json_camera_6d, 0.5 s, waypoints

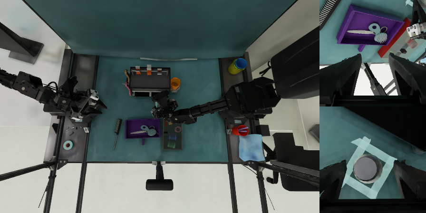R 5 -10 774, -28 -32 91, 87 -48 11, 58. L -270 16 578, 56 26 78, 73 -61 -32, 34. Camera 783, 1 -21 -98
{"right": {"position": [0.005, -0.010, 0.774], "rotation": [-0.397, -0.821, -0.411, 0.874, -0.475, 0.105], "gripper": 0.058}, "left": {"position": [-0.270, 0.016, 0.578], "rotation": [-0.391, -0.751, 0.533, 0.729, -0.606, -0.319], "gripper": 0.034}}

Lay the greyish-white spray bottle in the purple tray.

{"right": {"position": [0.003, -0.011, 0.773], "rotation": [-0.397, -0.818, -0.416, 0.870, -0.480, 0.112], "gripper": 0.018}, "left": {"position": [-0.270, 0.016, 0.577], "rotation": [-0.394, -0.749, 0.532, 0.730, -0.607, -0.314], "gripper": 0.034}}
